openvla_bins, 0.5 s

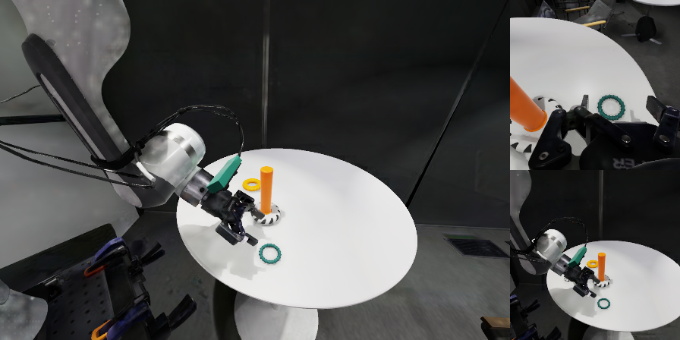R 14 158 464, 81 58 12, -22 47 -85, 88. Camera 454, -1 -87 -49

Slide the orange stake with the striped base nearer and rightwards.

126 137 132 127 122 125 255
